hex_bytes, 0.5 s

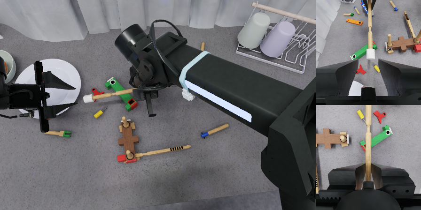R -47 576 284, -24 95 20, -17 -25 95, 10. L -219 565 256, 69 66 30, 16 27 -95, 38. Camera 756, 1 92 38, 100 -1 0

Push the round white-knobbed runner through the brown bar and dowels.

7F97FF7FD800800800FFF8008008008008008008EC
